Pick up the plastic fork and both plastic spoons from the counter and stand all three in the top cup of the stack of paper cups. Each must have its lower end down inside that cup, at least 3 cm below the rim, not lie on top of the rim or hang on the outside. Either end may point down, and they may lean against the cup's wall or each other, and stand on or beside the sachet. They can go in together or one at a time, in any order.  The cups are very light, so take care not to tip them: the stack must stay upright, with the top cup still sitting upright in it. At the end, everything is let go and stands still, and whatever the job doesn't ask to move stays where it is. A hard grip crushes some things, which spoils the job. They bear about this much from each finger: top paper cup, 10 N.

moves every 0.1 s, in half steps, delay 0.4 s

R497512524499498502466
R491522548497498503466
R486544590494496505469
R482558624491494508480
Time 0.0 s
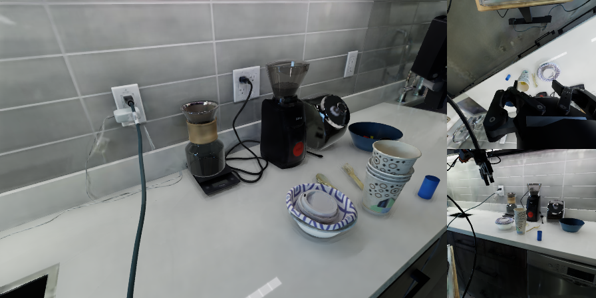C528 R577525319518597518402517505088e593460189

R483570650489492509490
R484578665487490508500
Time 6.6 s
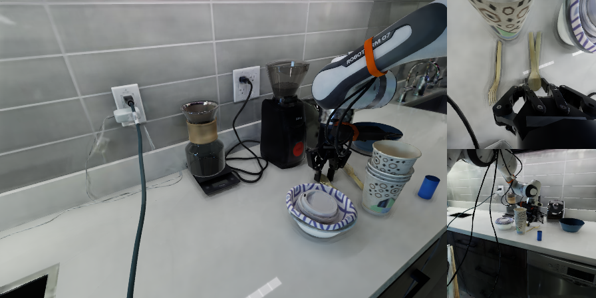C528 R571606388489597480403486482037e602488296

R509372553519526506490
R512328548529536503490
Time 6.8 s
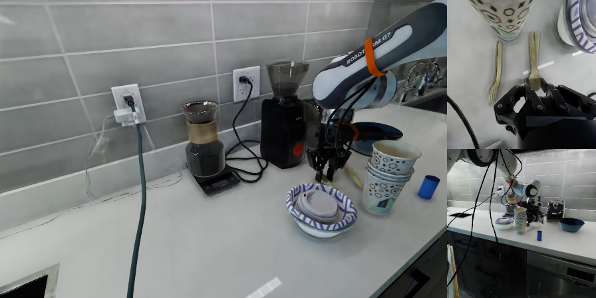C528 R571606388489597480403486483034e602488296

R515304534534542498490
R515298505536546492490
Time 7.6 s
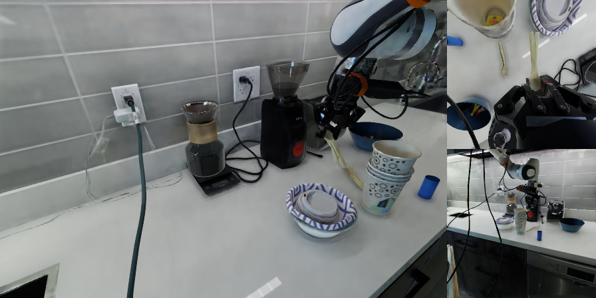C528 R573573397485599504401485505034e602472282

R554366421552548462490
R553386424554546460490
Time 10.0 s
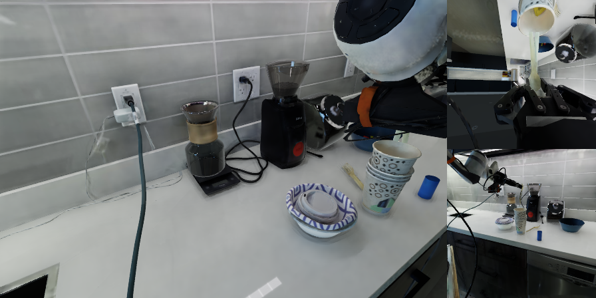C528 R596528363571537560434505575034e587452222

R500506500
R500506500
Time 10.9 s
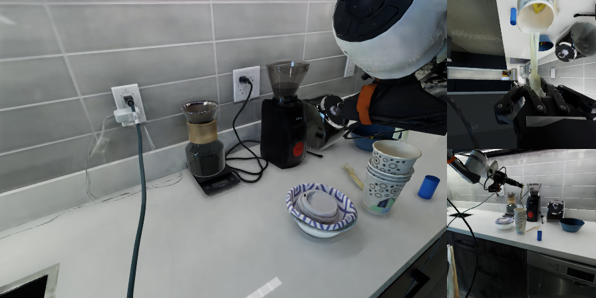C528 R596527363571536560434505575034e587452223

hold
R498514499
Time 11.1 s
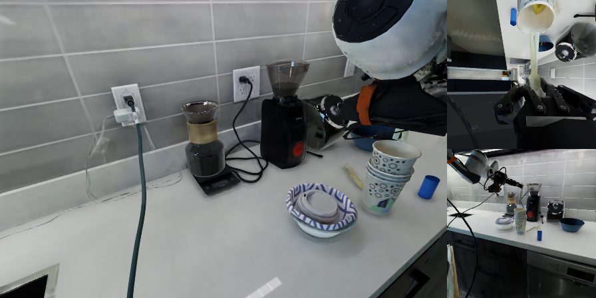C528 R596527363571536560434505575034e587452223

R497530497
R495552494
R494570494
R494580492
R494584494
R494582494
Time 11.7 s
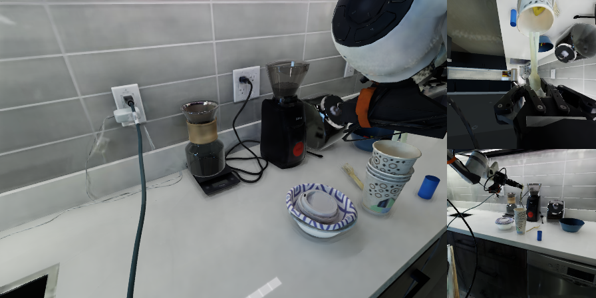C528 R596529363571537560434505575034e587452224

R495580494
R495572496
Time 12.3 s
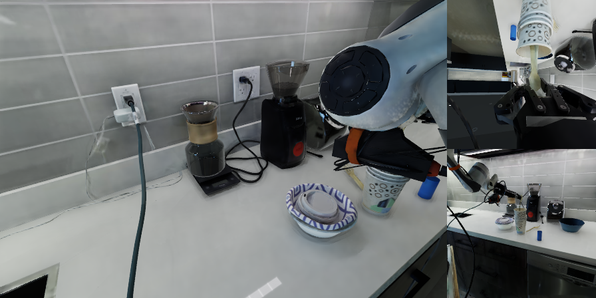C528 R594544362571536560434505575034e588452233

R501510498
hold
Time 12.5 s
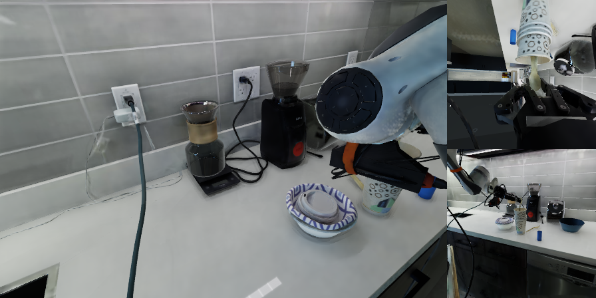C528 R594549362571536560434505575034e589452237

hold
hold
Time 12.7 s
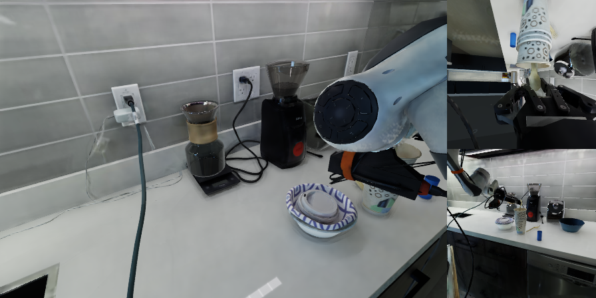C528 R594553361571537560434505575034e589452240

R500500500501500498515
R501500498500500500515
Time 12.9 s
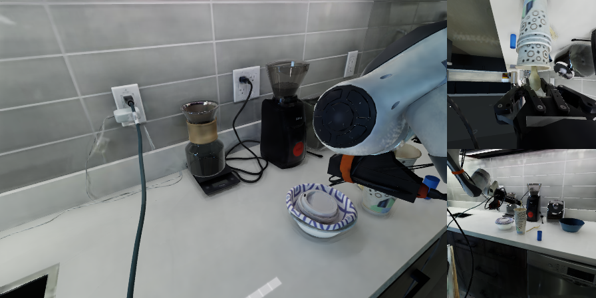C528 R594554361571537560434505575034e590452241

R501500498500500500515
R503502499500500500508
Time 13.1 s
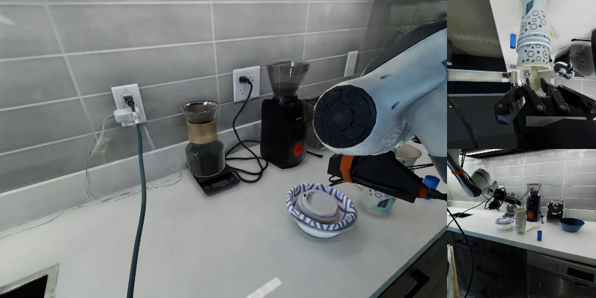C528 R594554361571537560434505575034e590452241

hold
hold
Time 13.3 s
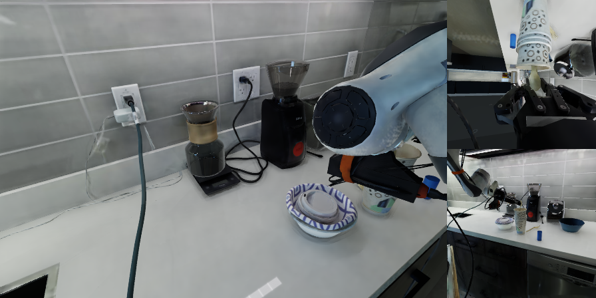C528 R593554361571537560434505575038e590452241

hold
hold
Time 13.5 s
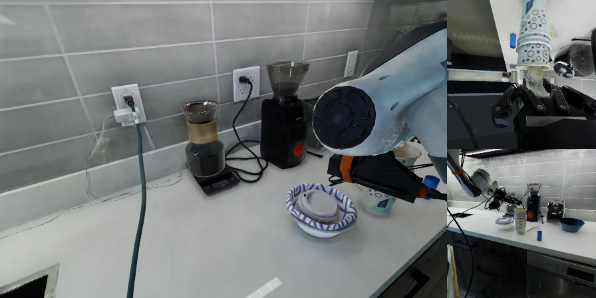C528 R594554361571536560434505575049e590452241

hold
hold
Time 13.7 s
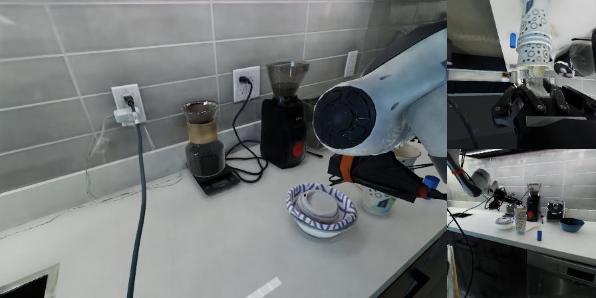C528 R594554361571536560434505575049e590452241

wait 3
R490484493493498502500
R479470485487494502500
R475452486473488506500
R473434487463482510500
R484428505457476512500
R493432521453474515500
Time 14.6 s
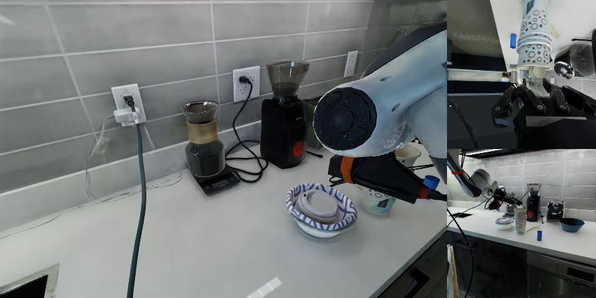C528 R593554361571537560434506575049e589452241

R502452540452470519500
R504474556449470522500
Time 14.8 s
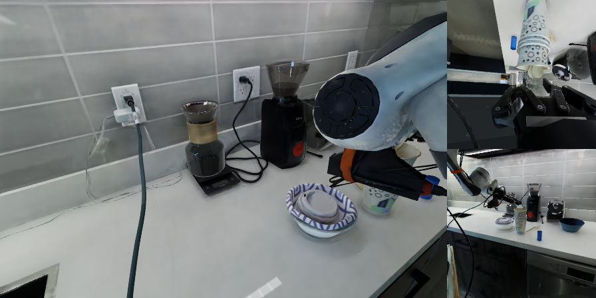C528 R591553360569542559432510572049e589452237

R503500570449468524500
R502518580448468526500
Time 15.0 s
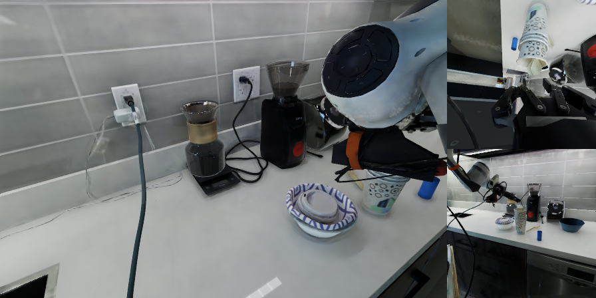C528 R590549361565550557428516567049e588451232

R500542594447466528500
R499558602447466528500
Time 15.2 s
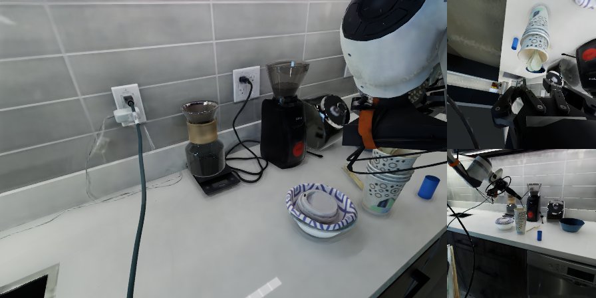C528 R591546362560557556424520562049e588451229

R498578613447464529500
R498590619446464531500
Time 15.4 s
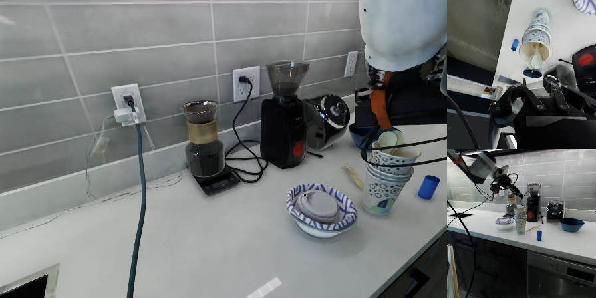C528 R593545367552569550418524552049e591451231

R500608620446464531500
R505618619446464531500
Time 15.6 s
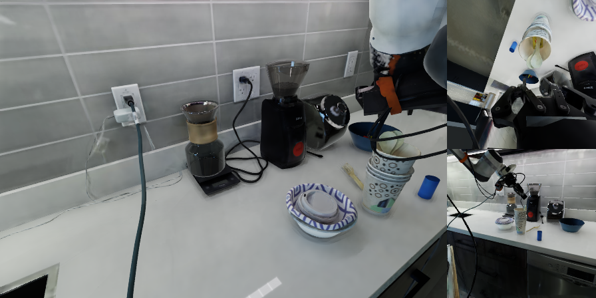C528 R595547371545578544414526543049e593451237

R503628612448464532500
R498632606449464534500
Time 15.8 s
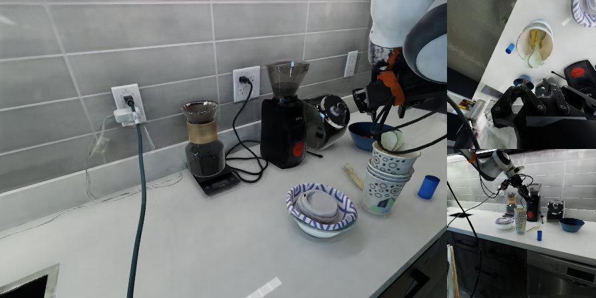C528 R596552377536586536409525533049e596453246

R493620590456466532500
R488606578461470532500
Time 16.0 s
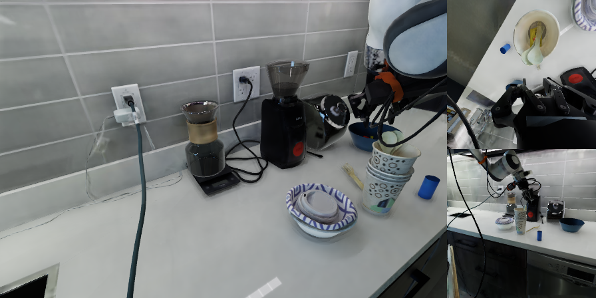C528 R597560384528592527405522522049e600457258

R483576560470474528500
R481550547478478524500
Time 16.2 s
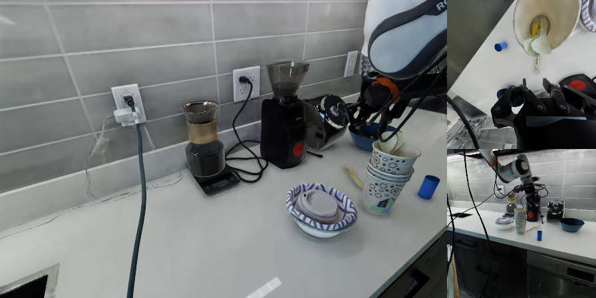C528 R599570390520597516402518511049e604463270

R479522533486486519500
R480502523491490514500
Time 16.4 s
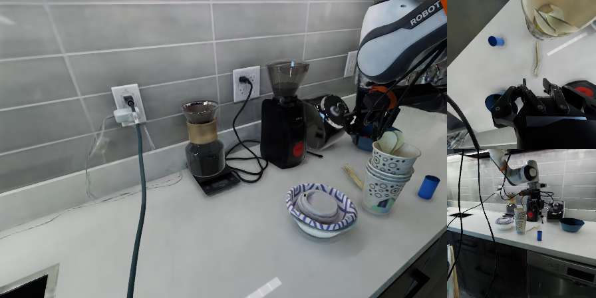C528 R600580395513599506401513502049e608471280

R481492515495494511500
R482488509498494508500
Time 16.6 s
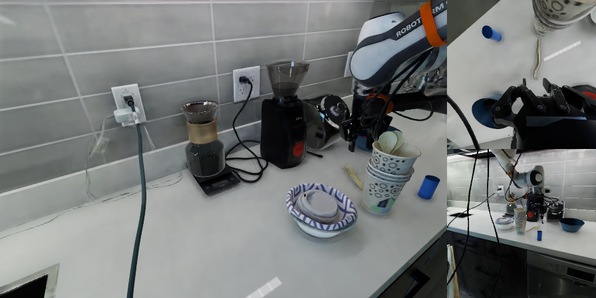C528 R600587398507600499400507496049e610478287

R486490506498496508500
R486492504498496508500
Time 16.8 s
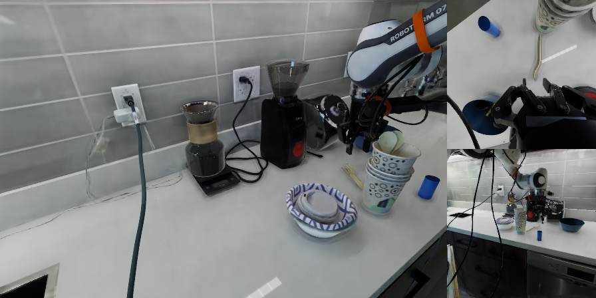C528 R600589400504600496400504493049e611482291

R491496503498496506500
R492498504
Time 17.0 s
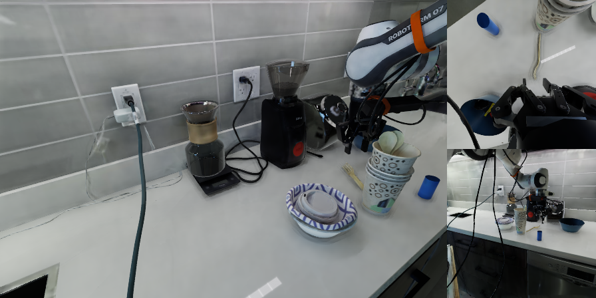C528 R599589401503600496400503493049e612484291

R495502503
R497502501
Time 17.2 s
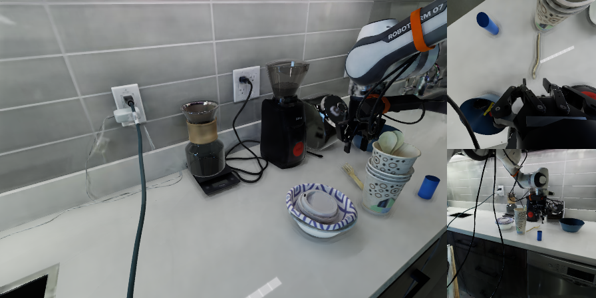C528 R598588401502600495400502492049e611484291

hold
hold
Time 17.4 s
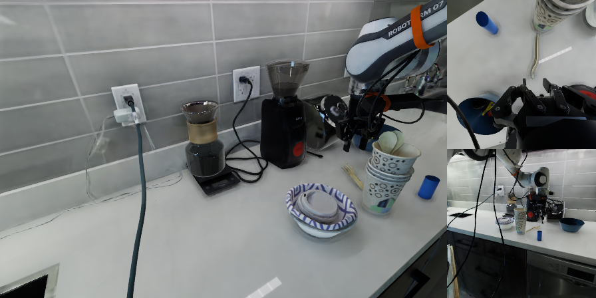C528 R598588402501600495400500491049e612484292

hold
hold
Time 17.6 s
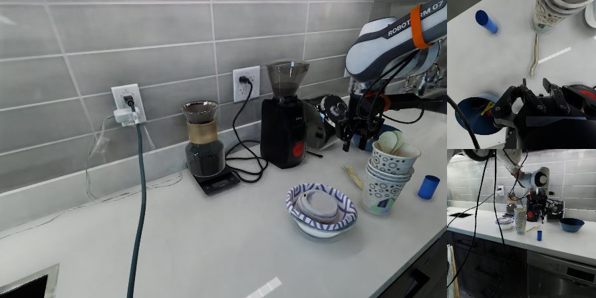C528 R598588402500600495400499490049e612484292

hold
hold
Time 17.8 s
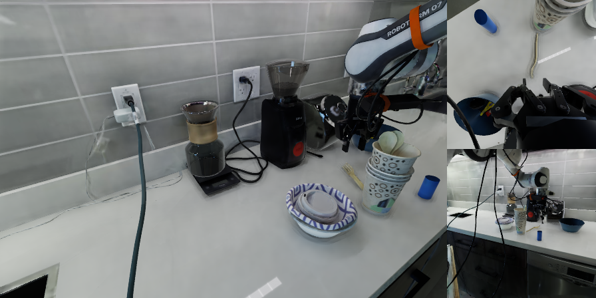C528 R597588402500600495400499490049e611484292

R501520496501500498487
R502540492501500498487
R502564488501498498491
R500584485
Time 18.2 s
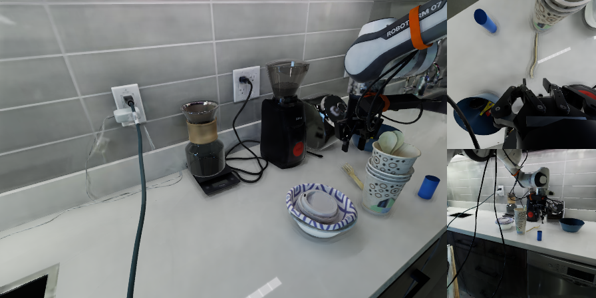C528 R597588402500600495400499490049e611485292

R502584488
R503578490504496499500
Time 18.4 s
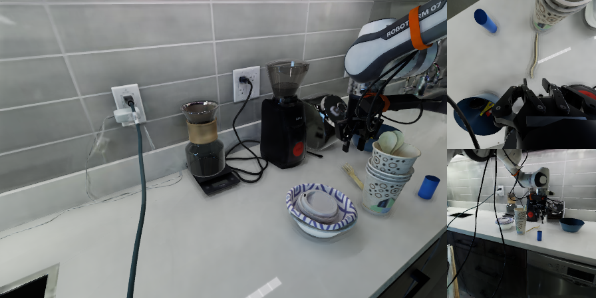C528 R597589402500600494400499490041e611485292

R504558493505496497500
R506542495506496495500
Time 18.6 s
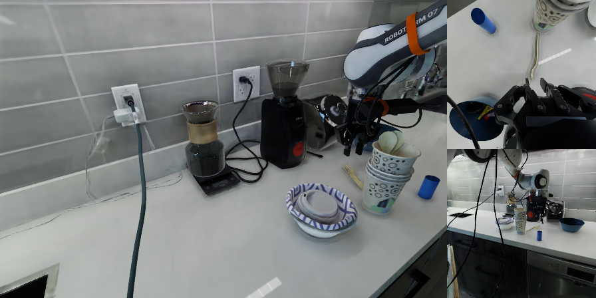C528 R597593401500600493401499490036e611486293

R505524497506496495500
R504512499506496495500
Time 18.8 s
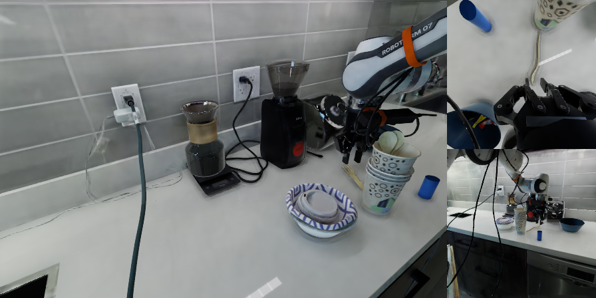C528 R597599400499600492401498490036e612488294

R506506502506496495500
R506504502506496495500
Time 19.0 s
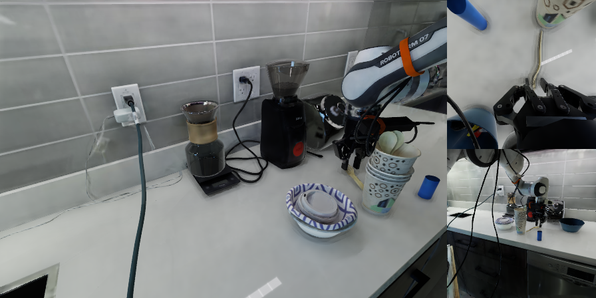C528 R597604399499600492401498490036e612489295

R506504502506496495500
R506504502506496495500
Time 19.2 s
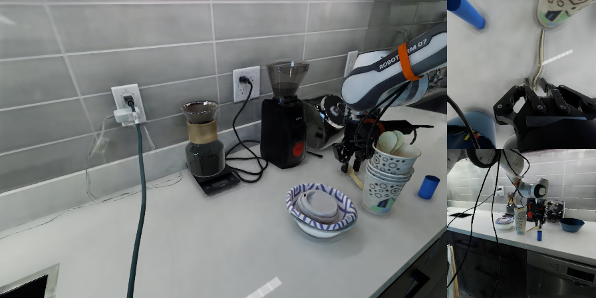C528 R597605398498600492401498490036e612490296

R504504499506498495500
R503502497
R503498497
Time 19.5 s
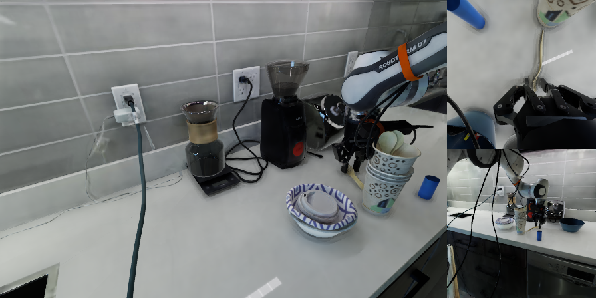C528 R597605398498600492401498489036e612490296

R504494495
R504494495
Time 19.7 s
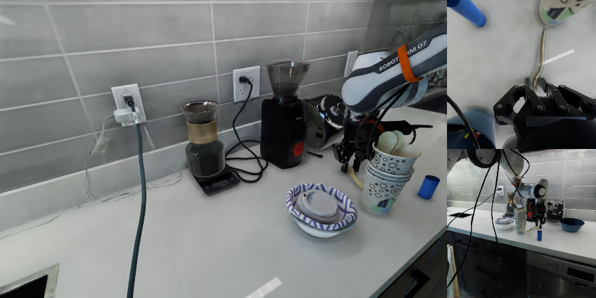C528 R597606399500600493401499488036e612490296

R504494495
R502494494
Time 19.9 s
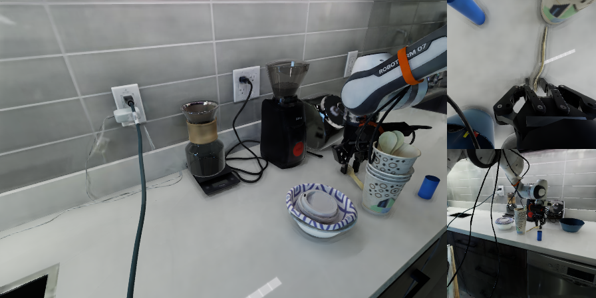C528 R597607399500600494401499487036e612490296

R501494496
R501496498
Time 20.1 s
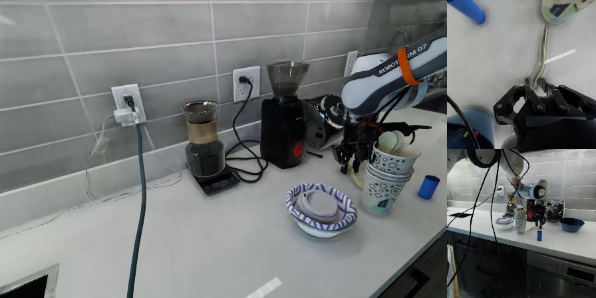C528 R597607399500600495401500487036e612490295

hold
hold
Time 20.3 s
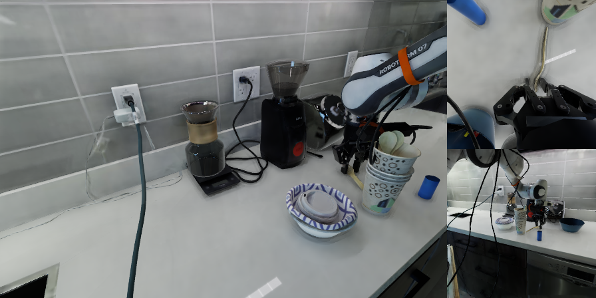C528 R597607399501600495401500487036e612489295

hold
hold
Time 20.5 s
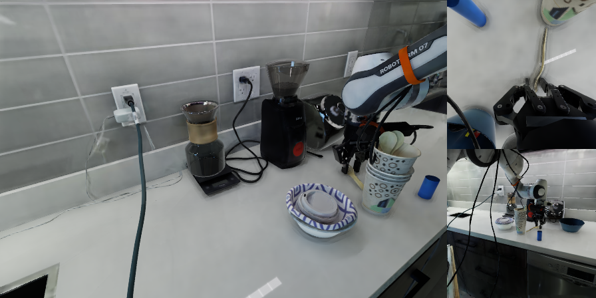C528 R597606399501600495401500488036e612489295

R499502502499500502464
R499500502499500502464
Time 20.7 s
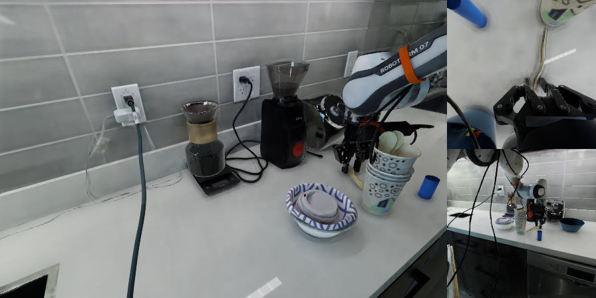C528 R597606399501600495401500488036e612489295

R499500502499500502468
R499500502499500502478
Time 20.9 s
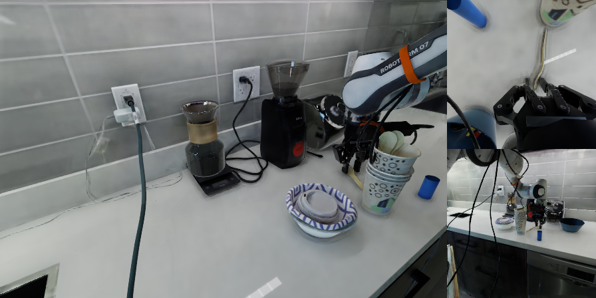C528 R597606399501600495401500488036e612489295

R497500501499500502488
hold
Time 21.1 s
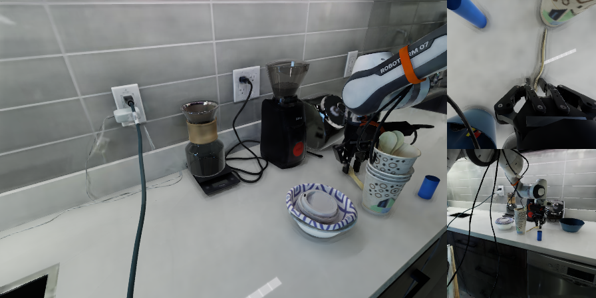C528 R597606399501600495401500488027e612489295

R497500501
R496500501
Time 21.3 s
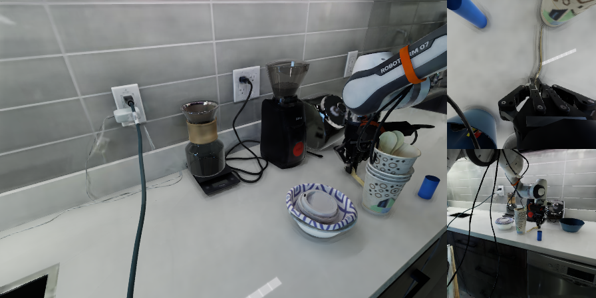C528 R598606399501600495401500488008e612489295

R496500501
R496500501
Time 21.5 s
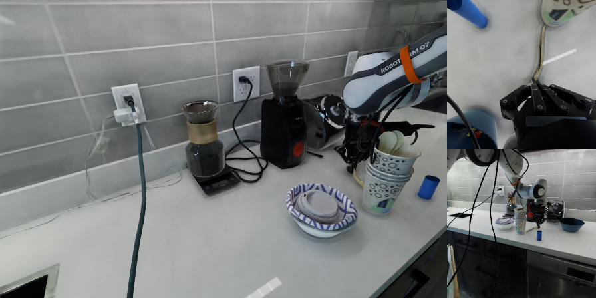C528 R598606399501600495401500488004e612489295

R497500501
R497500501
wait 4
R499488516508504496497
R501472532514508494497
R500436552529516488497
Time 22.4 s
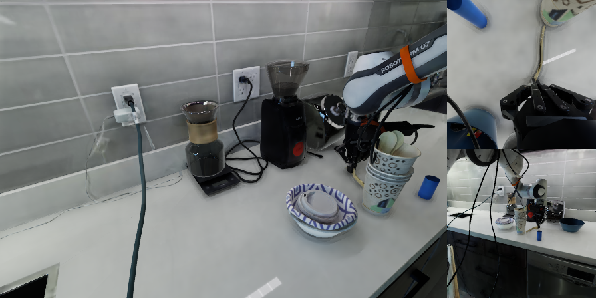C528 R598606399501600495401500488004e612489295

R502404566539522481497
R504366560546526474497
R505342545546528473497
R503328518544528472497
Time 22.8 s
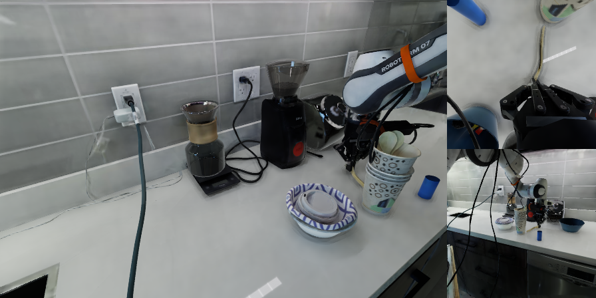C528 R597604401500600498400500490003e612488294

R506320495544528474497
R507320471542526473497
